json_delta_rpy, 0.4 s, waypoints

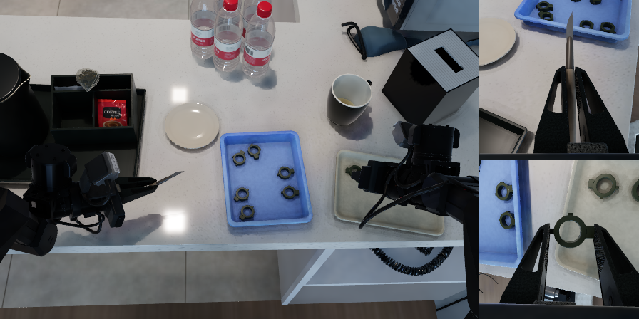R 397 -310 91, 52 28 -81, 0 -94 -33, 36. L 380 95 91, 33 -89 -30, -94 -35 0, 8. Camera 11 6 885, 47 -9 -88, -4 -100 8

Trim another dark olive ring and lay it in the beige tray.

{"right": {"position": {"x": -8.2, "y": -112.0, "z": -37.2}, "rotation": {"roll": -17.2, "pitch": -3.3, "yaw": -9.5}, "grip": 0.01}, "left": {"position": {"x": 0.0, "y": 1.5, "z": -1.1}, "rotation": {"roll": 0.2, "pitch": 0.1, "yaw": -0.2}, "grip": 0.00}}
